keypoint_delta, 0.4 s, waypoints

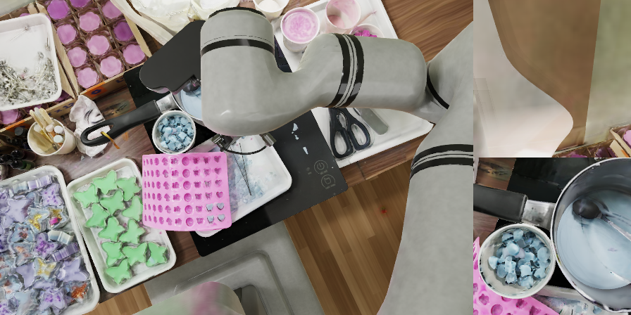R -2 613 91, 0 100 -1, 76 0 65, 30. L -601 621 127, -13 56 82, 99 1 15, 66. Camera 771, -1 100 8, 100 1 0

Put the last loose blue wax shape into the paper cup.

R502550505490500505509501494
